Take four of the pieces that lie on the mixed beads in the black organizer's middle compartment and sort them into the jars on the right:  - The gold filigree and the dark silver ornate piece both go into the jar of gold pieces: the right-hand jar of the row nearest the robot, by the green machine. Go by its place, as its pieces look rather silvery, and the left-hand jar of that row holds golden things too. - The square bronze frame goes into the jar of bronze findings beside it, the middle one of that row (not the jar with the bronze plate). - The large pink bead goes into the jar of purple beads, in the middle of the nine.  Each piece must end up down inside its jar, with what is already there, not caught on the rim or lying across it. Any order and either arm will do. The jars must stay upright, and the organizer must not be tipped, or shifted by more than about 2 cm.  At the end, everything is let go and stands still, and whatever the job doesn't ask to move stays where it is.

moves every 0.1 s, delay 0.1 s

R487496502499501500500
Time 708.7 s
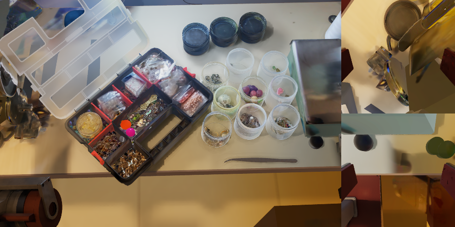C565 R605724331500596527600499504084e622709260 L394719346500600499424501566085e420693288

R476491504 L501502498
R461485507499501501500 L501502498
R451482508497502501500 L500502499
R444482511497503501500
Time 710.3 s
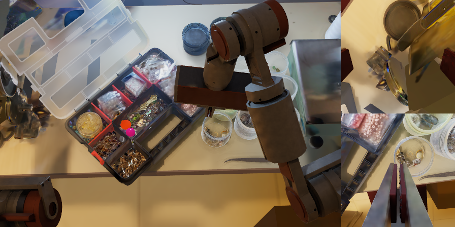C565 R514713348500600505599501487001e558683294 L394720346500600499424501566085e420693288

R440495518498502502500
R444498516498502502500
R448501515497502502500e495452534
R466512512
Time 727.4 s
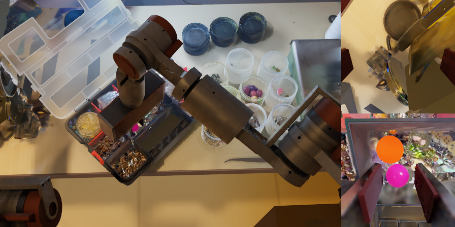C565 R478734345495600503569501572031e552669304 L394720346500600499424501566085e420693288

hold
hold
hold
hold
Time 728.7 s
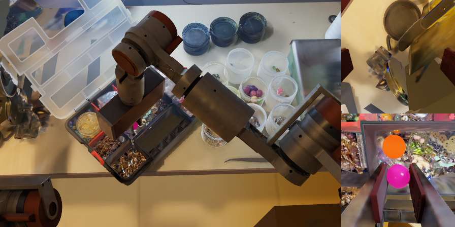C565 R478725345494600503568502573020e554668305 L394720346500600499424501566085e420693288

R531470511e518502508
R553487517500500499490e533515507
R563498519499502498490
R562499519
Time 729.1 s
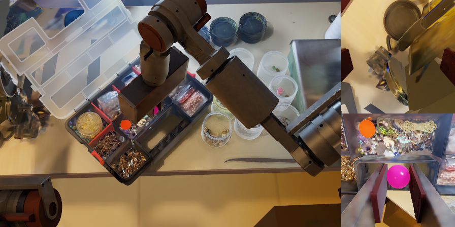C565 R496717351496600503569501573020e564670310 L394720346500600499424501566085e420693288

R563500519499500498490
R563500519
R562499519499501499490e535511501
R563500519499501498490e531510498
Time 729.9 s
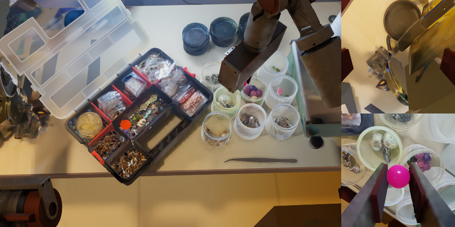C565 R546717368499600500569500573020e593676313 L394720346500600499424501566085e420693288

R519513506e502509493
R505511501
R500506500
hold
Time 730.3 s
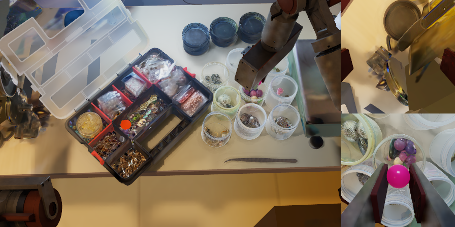C565 R550721370499600500569500572020e597678312 L394720346500600499424501566085e420693288

hold
hold
R500504501499500499490
R499508502498500498490
R499514501
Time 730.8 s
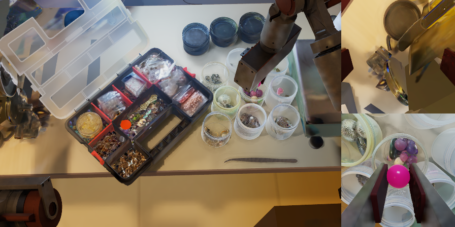C565 R550723370500600498569501572020e596679311 L394720346500600499424501566085e420693288

R500518500
R500520499e494512490
R500520499e492512490
R499516499
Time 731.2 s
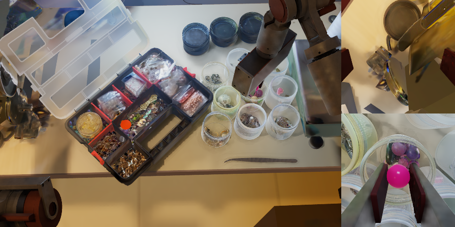C565 R550731370501600499569500573020e594681309 L394720346500600499424501566085e420693288

R500512500
R500506500500500500514
R500502500500500500508
hold
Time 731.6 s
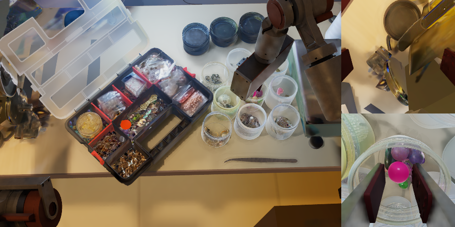C565 R550734370501600499569501572030e594683308 L394720346500600499424501566085e420693288

hold
hold
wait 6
R500489500
R500477499
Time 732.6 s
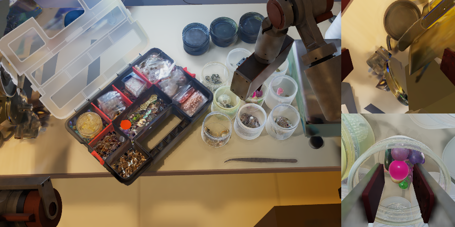C565 R550733370501600498569501573028e593682309 L394720346500600499424501566085e420693288

R496465500501508501500
R493458500501516501500
R472472498500525502500
R453487497500533502500e452496495
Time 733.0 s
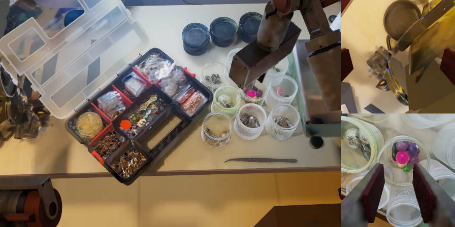C565 R545718370499600499584501554028e587678310 L394720346500600499424501566085e420693288

R442496494500535503477e445497490
R438499493500535503477
R438500494500534503494
R438499494500534503500
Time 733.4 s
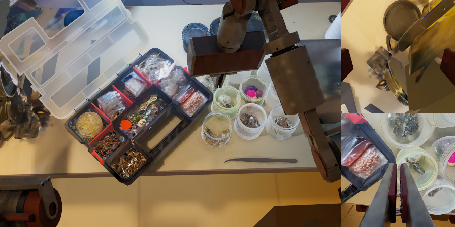C565 R520718366496600501600504502002e567675306 L394720346500600499424501566085e420693288

R438499494500534503500
R438498494501534502500
R441500494501534502500
R445502494500533503500
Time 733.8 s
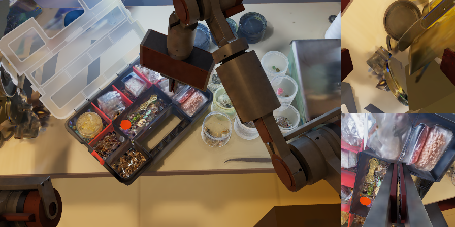C565 R494718363494600505586508449001e552669303 L394720346500600499424501566085e420693288

R462513497500521502500
R480523500501509500500
R492519500500504500500
R498511501
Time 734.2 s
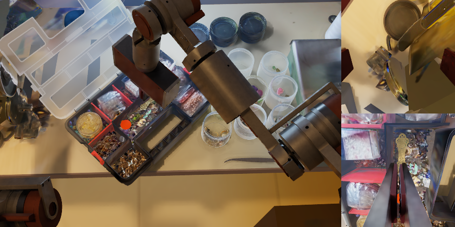C565 R483725362493600506573509432001e549664305 L394720346500600499424501566085e420693288

R500505500
hold
hold
hold
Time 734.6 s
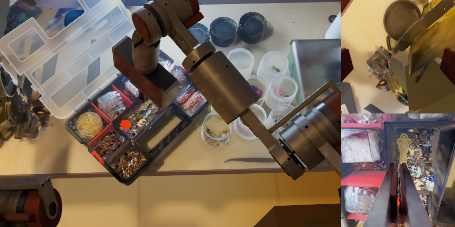C565 R483726362493600506573509432001e550664305 L394720346500600499424501566085e420693288

hold
R503502503500500499500
R506504506500500498500
R504509504
R501513501
R500514500
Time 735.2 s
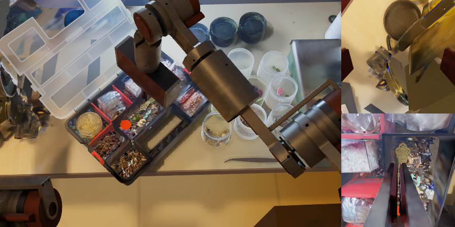C565 R485730364495600506573508432001e550663306 L394720346500600499424501566085e420693288

R500514500
R500510500
R500506500
R503503497498500499500
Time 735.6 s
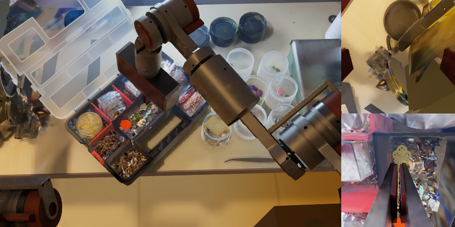C565 R485734364495600506573508432001e550664306 L394720346500600499424501566085e420693288

R507501495497500497500
R510500493497500497500
R510500493497500497500
R506497496
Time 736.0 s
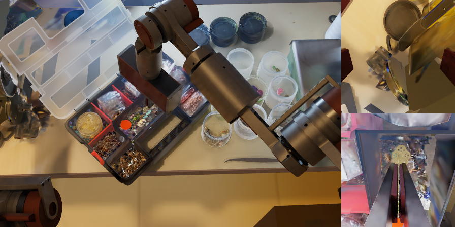C565 R488734361498600502573503432001e551663307 L394720346500600499424501566085e420693288

R501491499
R503491503500500499527
R506492507499501499527
R504499505499501500511
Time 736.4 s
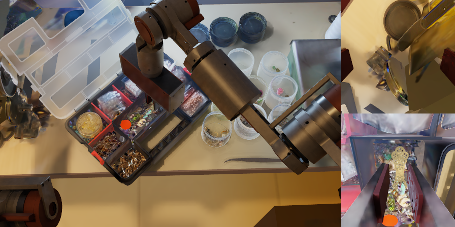C565 R490731362500600501573500431028e550662307 L394720346500600499424501566085e420693288

R501504502e496503496
R500504499e496504495
R499502498
R500500500
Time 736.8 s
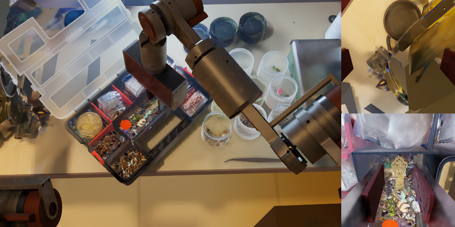C565 R491732363500600500572500431028e550662307 L394720346500600499424501566085e420693288

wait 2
R500501499500499500500
R500502499500498500500
R500504499
R500505500
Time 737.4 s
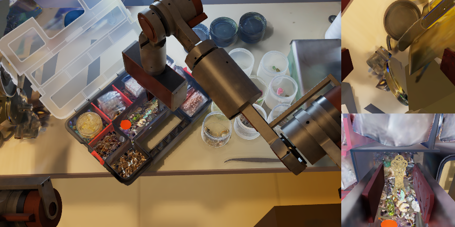C565 R490733362500600501573501432028e550662307 L394720346500600499424501566085e420693288

R500505500
R500505500
R500503500
hold
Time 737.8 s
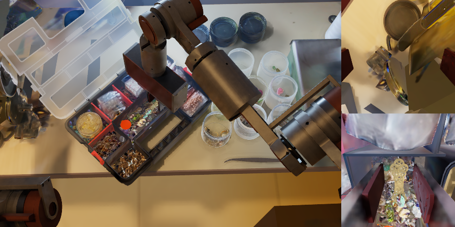C565 R491735363500600501573501432028e550662306 L394720346500600499424501566085e420693288

hold
hold
R500500500500499500480
R500500500500499500480
R500500500500500500492
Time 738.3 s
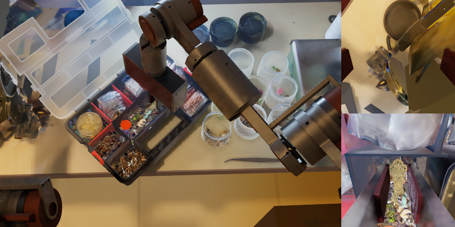C565 R490735363500600501574501433017e550662307 L394720346500600499424501566085e420693288

R500500500500500500492
R500500500500500500492
R500489500
R500479500
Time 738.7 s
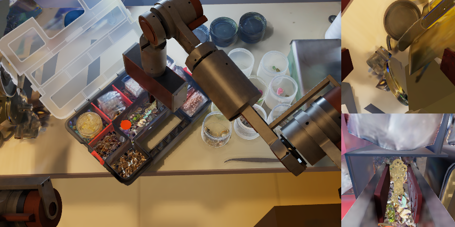C565 R491734362500600500574500433016e550662307 L394720346500600499424501566085e420693288

R501464500
R502452500
R526463496504500496490
R550478491508500492490
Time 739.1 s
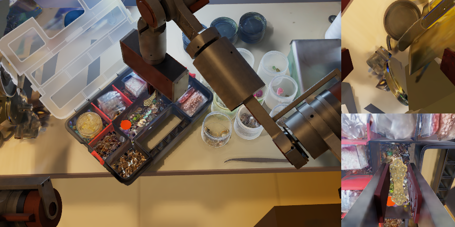C565 R494716361501600503575501433016e554663308 L394720346500600499424501566085e420693288

R563494487509501490490
R564499487510500491490
R565500487509500491490
R566500487509501490490e540533487
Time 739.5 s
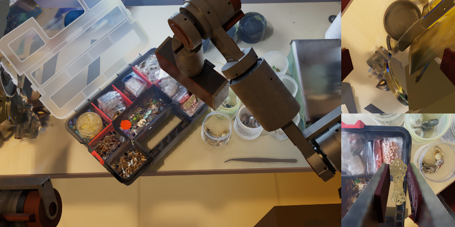C565 R521714357515597517575501434016e571677307 L394720346500600499424501566085e420693288

R566500487510501490490e539531485
R565500485509501490490
R565499486509500490490
R564499487510500491490
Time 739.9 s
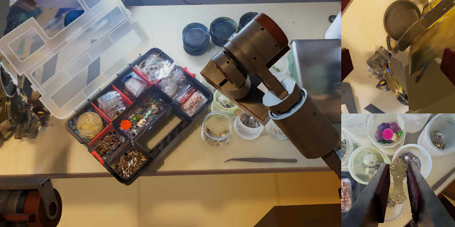C565 R548713352528591532574500433016e589688302 L394720346500600499424501566085e420693288

R552507490508501493490
R540514492505501494490e530517480
R521513496503500497490e514513484
R506511498
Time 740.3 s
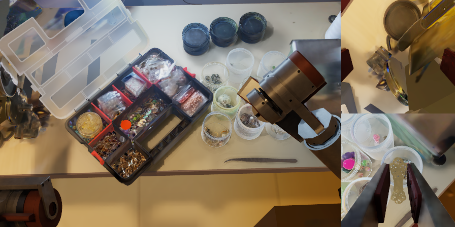C565 R565718349536585539574500433016e602694298 L394720346500600499424501566085e420693288

R500505500
hold
hold
hold
